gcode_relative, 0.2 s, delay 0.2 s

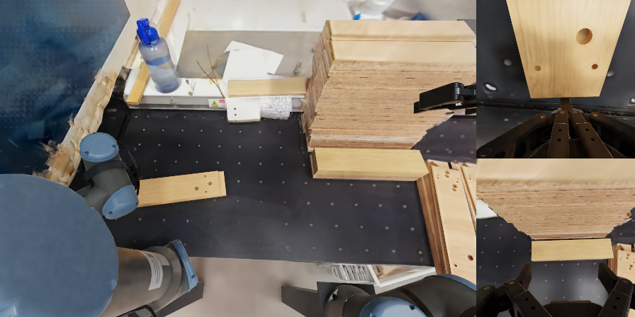R 379 -364 423, 48 -2 -87, -1 -100 1, 88. L 306 470 48, -7 41 -91, -99 -17 0, 0. Camera 78 4 742, 48 4 -87, 5 -100 -1

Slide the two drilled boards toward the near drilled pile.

T2 G91 G1 X0.3 Y-2.4 Z0.2
